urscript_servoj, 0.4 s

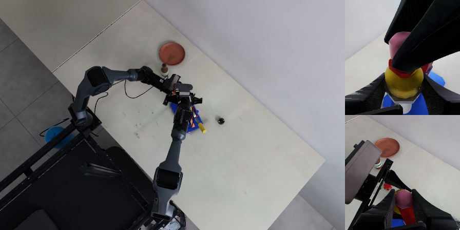R joints 34 112 -89 13 28 -16, 438 20 198, 54 48 -70, 66 -75 0, 28. L joints -14 123 -70 80 -49 -48, 437 21 132, 35 -85 -38, -93 -38 -1, 56. Camera 105 -255 1337, 18 20 -96, 73 -68 0
servoj([0.5959, 1.9538, -1.5547, 0.2273, 0.4841, -0.2853]) # right
rq_move(183) # right
servoj([-0.2435, 2.1430, -1.2297, 1.3970, -0.8602, -0.8418]) # left
rq_move(112) # left

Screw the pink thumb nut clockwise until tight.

servoj([0.5982, 1.9568, -1.5579, 0.2190, 0.4900, -0.2781]) # right
rq_move(152) # right
servoj([-0.2465, 2.1406, -1.2232, 1.3804, -0.8622, -0.8299]) # left
rq_move(217) # left
